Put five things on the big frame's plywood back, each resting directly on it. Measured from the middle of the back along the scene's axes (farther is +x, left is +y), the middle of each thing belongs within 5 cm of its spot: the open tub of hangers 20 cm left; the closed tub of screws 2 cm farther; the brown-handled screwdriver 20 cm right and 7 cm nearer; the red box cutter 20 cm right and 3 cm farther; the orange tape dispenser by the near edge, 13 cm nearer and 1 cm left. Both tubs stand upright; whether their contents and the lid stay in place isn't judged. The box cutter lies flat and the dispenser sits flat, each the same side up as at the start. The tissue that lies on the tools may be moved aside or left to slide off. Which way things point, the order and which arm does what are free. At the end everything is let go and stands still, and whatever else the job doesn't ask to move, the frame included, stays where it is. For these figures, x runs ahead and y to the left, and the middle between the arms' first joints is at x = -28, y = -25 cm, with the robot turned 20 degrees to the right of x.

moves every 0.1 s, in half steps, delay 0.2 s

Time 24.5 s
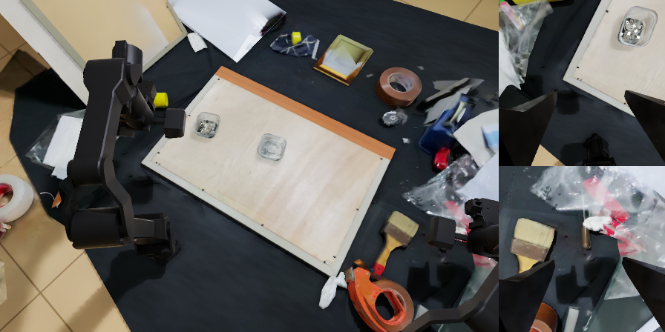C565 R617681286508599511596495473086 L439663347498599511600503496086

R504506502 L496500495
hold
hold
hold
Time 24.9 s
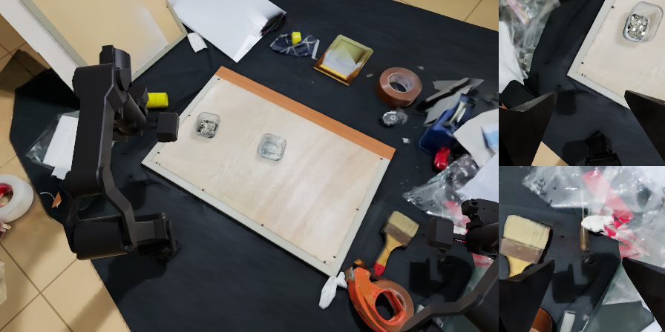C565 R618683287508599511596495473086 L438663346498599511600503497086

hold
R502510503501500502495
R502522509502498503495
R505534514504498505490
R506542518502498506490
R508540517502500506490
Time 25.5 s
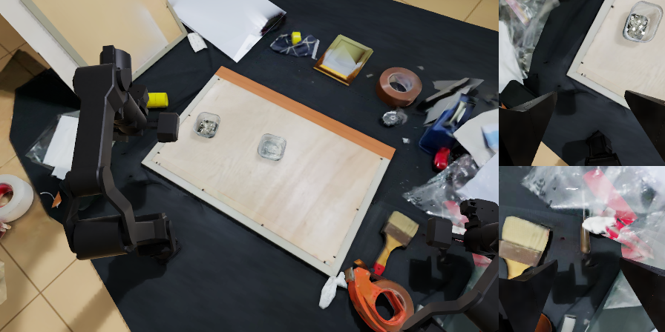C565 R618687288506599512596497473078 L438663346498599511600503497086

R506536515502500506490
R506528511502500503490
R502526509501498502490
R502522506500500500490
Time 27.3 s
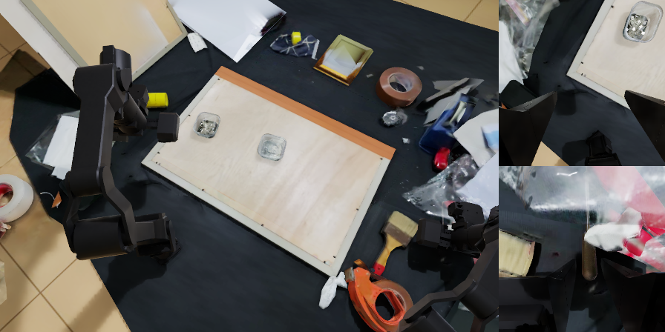C565 R619700291502599513597501474024 L438663346498599511600503497086

R500500500500500500492
R500500500500500500492
R500500500500500500495
R500500500500500500493
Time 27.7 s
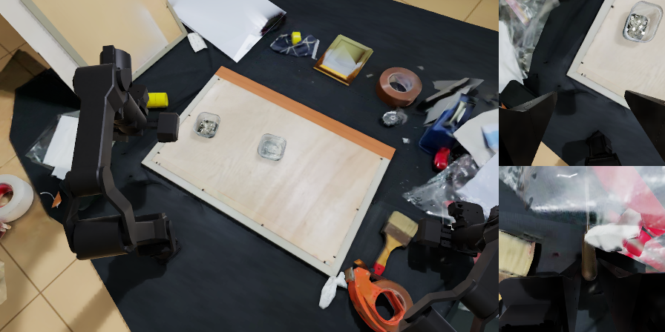C565 R620700291502599513597501474017 L438663346498599511600503497086

R500498500500500500493
R500500500500500500495
R500500500500500500495
R492494503500500500506
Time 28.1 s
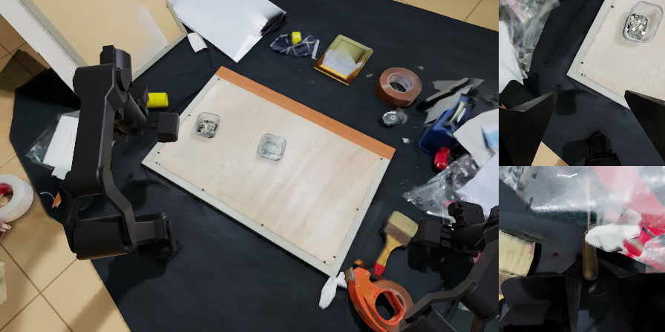C565 R620700291502599513597501474015 L438663346498599511600503497086

R488484504
R481470504
R479460506
R482450506502500499500
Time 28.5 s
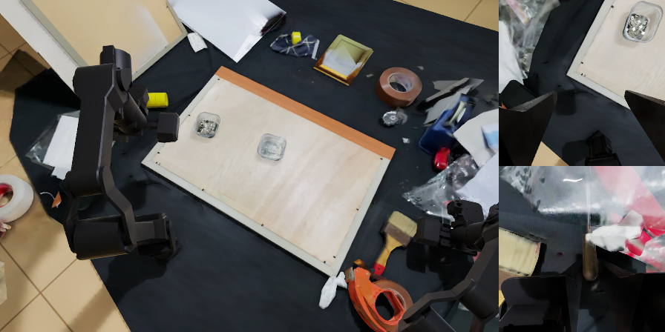C565 R618697292503599513597501474016 L438663346498599511600503497086

R484446505503500498500
R487454502
R490460503503500498500
R494480502
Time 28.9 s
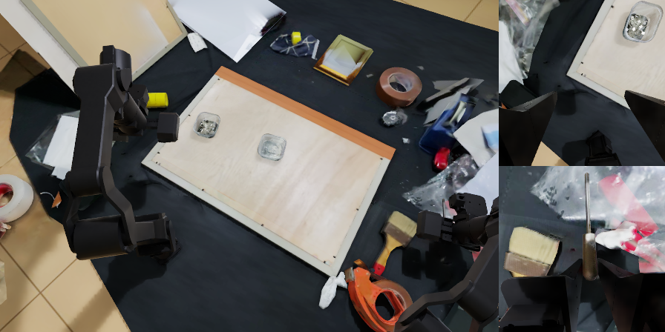C565 R615688293504599514597500474016 L438663346498599511600503497086

R498492501
hold
hold
hold
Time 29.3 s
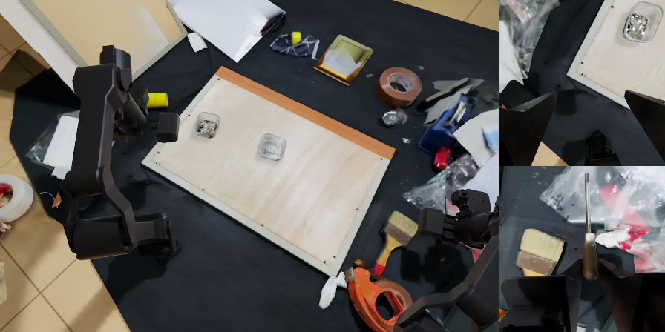C565 R614685294504599515597500474016 L438663346498599511600503497086

R486492501500494500500
R471488504500488500500
R453482508500482500500
R440482513500478500500
R421486514497472500500
R409488516497468500500
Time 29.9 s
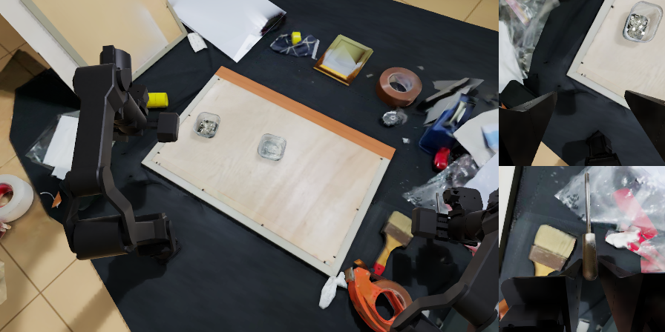C565 R606682295502599515599500485016 L438663346498599511600503497086

R392496519498460501500
R383500520498458501500
R376506521497454500500
R371510522497454500500
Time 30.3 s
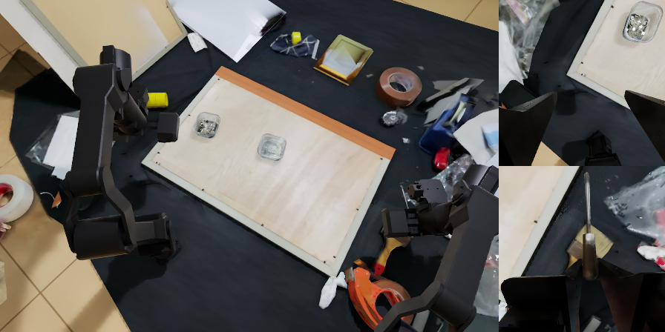C565 R586680298498599514599501511016 L438663346498599511600503497086

R380520520498456501500
R392528519498460501500
R417540512500472500500
R436548511499480498500
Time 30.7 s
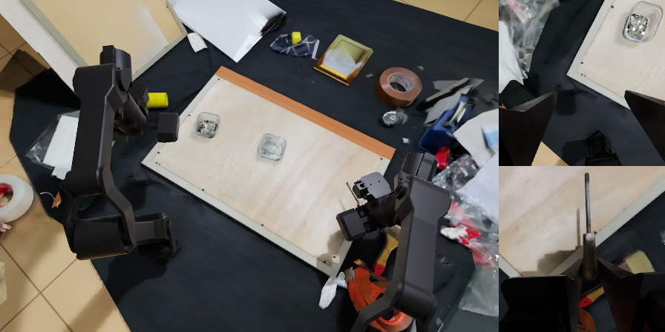C565 R563684301493599512592502540016 L438663346498599511600503497086

R465548506500490500500
R484544502
R494534499
R497526500
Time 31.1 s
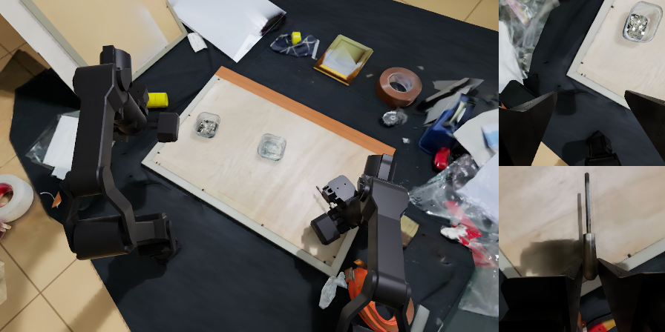C565 R554693302492599511587501549016 L438663346498599511600503497086

R498518501
R500514500
R499506498
hold
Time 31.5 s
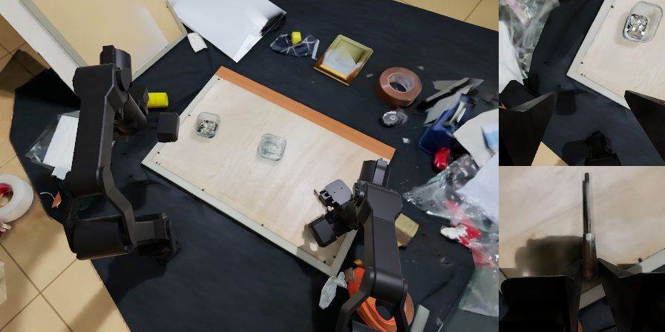C565 R554697302492599511587502549016 L438663346498599511600503497086

hold
hold
R500500500499500498517
R500498500499500498517
R501498502500500500510
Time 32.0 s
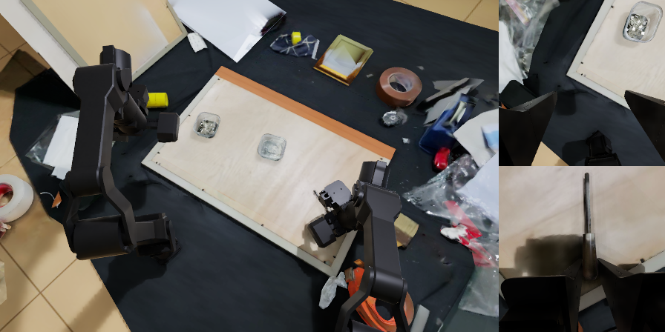C565 R554697302492599511587502549022 L438663346498599511600503497086

hold
hold
hold
hold
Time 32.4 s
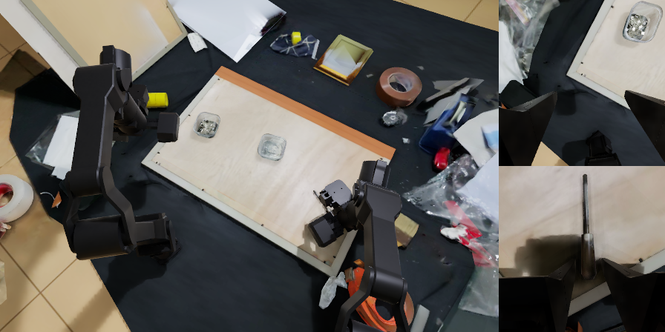C565 R554697302492599511587501548032 L438663346498599511600503497086

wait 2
R500484497
R500468497
R502446496
R502436493
R518424494509524498500
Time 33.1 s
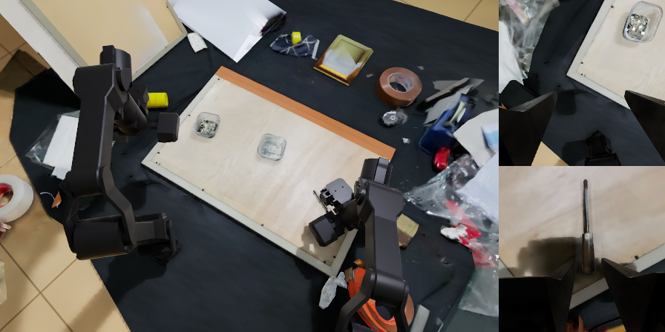C565 R554691302492599511587502548032 L438663346498599511600503497086

R535418496515548496500
R567438502519564496500
R593460508521566494500
R609484508521568494500
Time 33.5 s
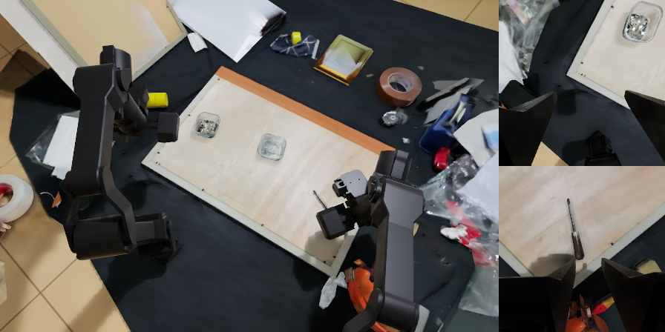C565 R560677302499598520597496524032 L438663346498599511600503497086

R610494510521568494500
R610502513524568495500
R608508511522566496500
R610510510521566494500
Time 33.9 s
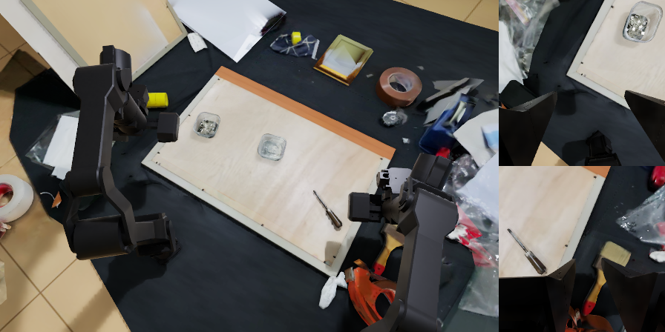C565 R580676306516594531597491477032 L438663346498599511600503497086

R608510511521566494500
R608512511521568494500
R608516511522568496500
R602520509521564494500
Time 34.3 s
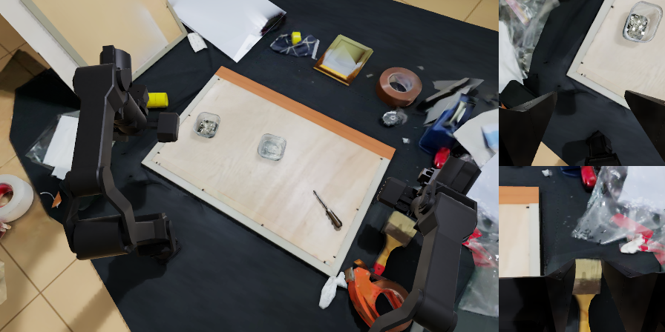C565 R601679309536588531575493435032 L438663346498599511600503497086

R593522508519558496500
R575524506516548495500
R562526503513542498500
R543524500509524498500
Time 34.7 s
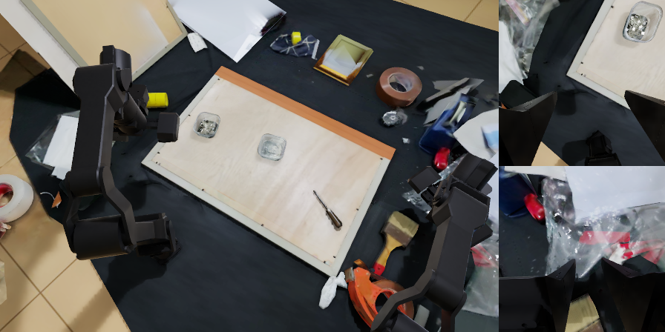C565 R620684312551583523543499410032 L438663346498599511600503497086

R531518502504510499500
R516510501
R504504502
hold
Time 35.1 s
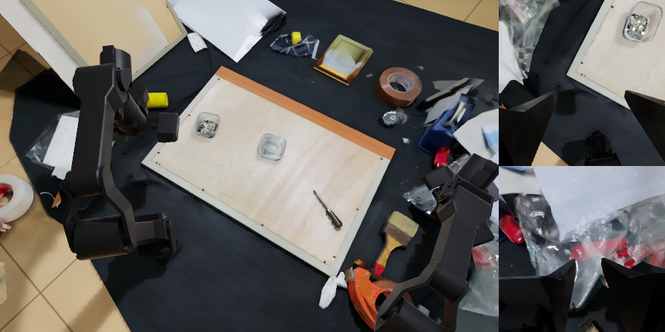C565 R627688313554581520532502405032 L438663346498599511600503497086

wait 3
R508506501
R515512504
R525516506
R529520508
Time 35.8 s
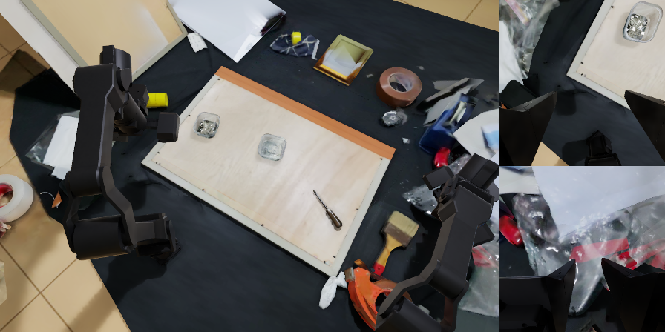C565 R628689313554581520532502405032 L438663346498599511600503497086

R529522508
R523520508
R516518505
R510518503
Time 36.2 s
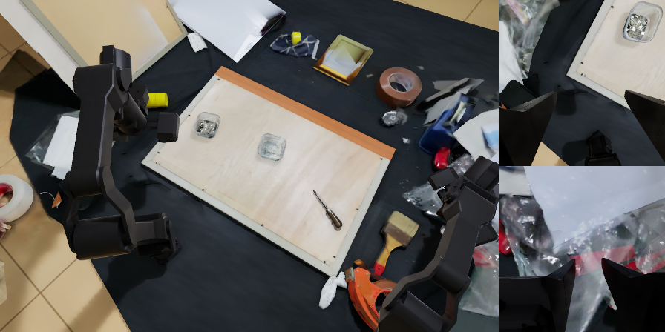C565 R633694315554582520532502405032 L438663346498599511600503497086

R504516502
R501514502
R500514500
R500514500
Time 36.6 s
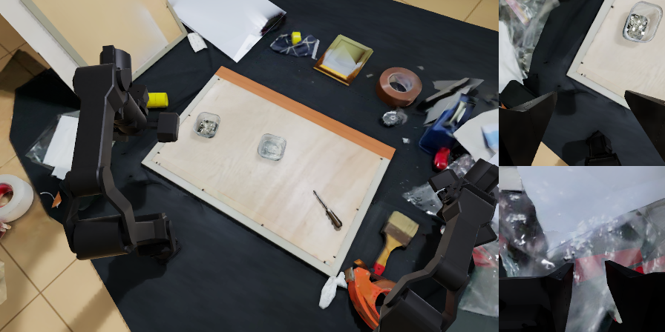C565 R634697315554582520532502405032 L438663346498599511600503497086

R500512500
R499514498
R499510498
R499508498
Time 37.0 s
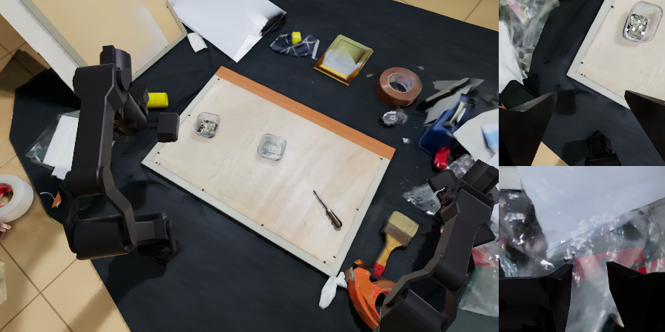C565 R635698315555581521532503405032 L438663346498599511600503497086

R499510498
R499508498
R498510497
R499506498
R499506498
R499508498
R499506498
R499508498
R499508498
R499506498
R499506498
R494506502498490501500
R492508506497478500500
R487508510497466500500
R484508512497460500500
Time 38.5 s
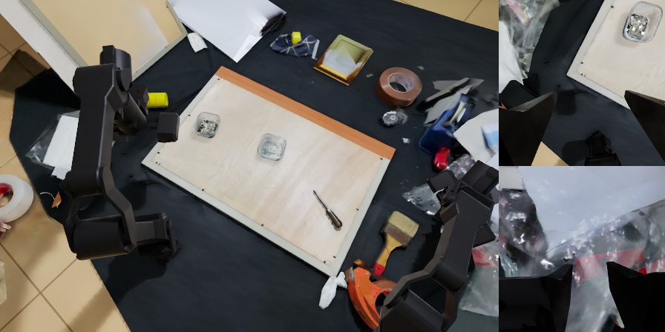C565 R635698315554580524537502407032 L438663346498599511600503497086

R477506512497452500500
R472506513497448500500
R471508512496446501500
R472508509494444499500
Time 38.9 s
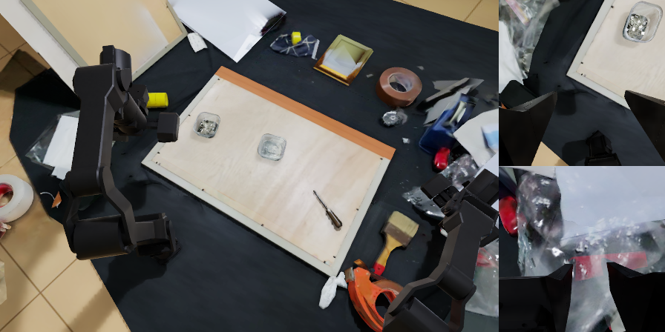C565 R631698317545580540564502423032 L438663346498599511600503497086

R472508506496444498500
R471508504497446500500
R473508500496452501500
R474508499497454500500
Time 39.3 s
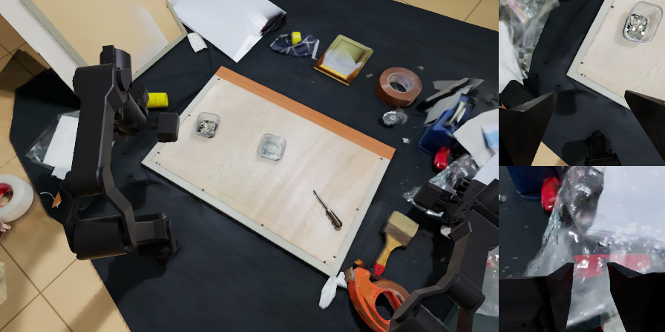C565 R627698317528580553588501452032 L438663346498599511600503497086

R480506497497462500500
R484508495497470500500
R489508498498484501500
R493506498498494501500
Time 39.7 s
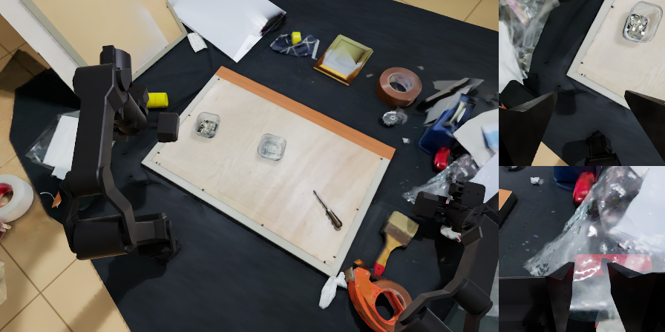C565 R623698316512581558597501478032 L438663346498599511600503497086

R498508497
R497508500
R497508500
R497508500
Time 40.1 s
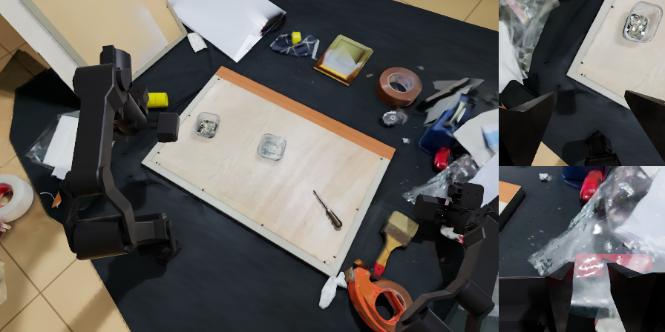C565 R623698316510580558598501481032 L438663346498599511600503497086

R496506498
R496508498
R496508498
R496508498
R497508500
R497508500
R497506500
R497506500
R497506500
R497488500
R497474500
R496468501500524503500
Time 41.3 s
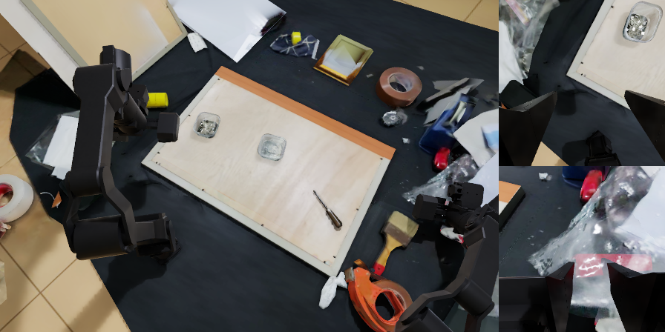C565 R623698316510581558598502481032 L438663346498599511600502497086

R497466500501550504500
R497470500502568506509
R494474499503570508509
R492480496500572507509
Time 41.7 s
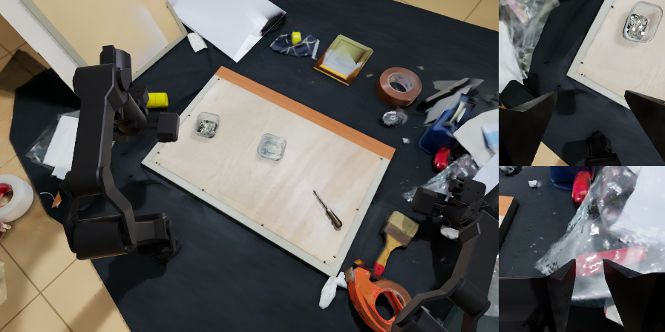C565 R621694316522583551589504454037 L438663346498599511600502497086

R491480494502574506500
R486484495502572506508
R485484496502572506505
R485486496502572506508
